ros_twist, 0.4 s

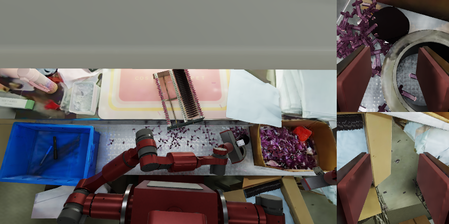R 174 -643 224, -14 -44 -89, 32 -87 38, 36. L 340 -345 83, 22 -57 -79, -93 -36 0, 35. Base. Camera 222 32 1036, 28 2 -96, 6 -100 0

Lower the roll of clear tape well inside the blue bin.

right_twist: {linear: {x: 0.000, y: 0.000, z: 0.000}, angular: {x: 0.00, y: 0.00, z: 0.00}}
right_gripper: {position: 0.036}
left_twist: {linear: {x: -0.008, y: 0.027, z: -0.043}, angular: {x: -0.01, y: 0.00, z: 0.00}}
left_gripper: {position: 0.035}
cmd_vel: {linear: {x: 0.000, y: 0.000}, angular: {z: 0.000}}
